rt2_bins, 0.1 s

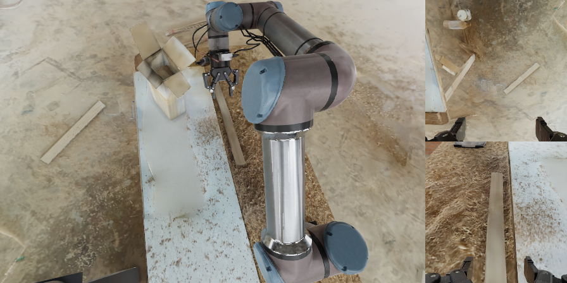R 596 -230 67, -64 -2 -77, -4 100 0, 66. L 378 432 433, 47 -1 -88, 0 100 -1, 87. Camera 73 -13 773, 41 -17 -89, -21 -97 9

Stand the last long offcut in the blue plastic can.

0 120 128 118 128 128 128 63 128 128 128 128 128 128 0
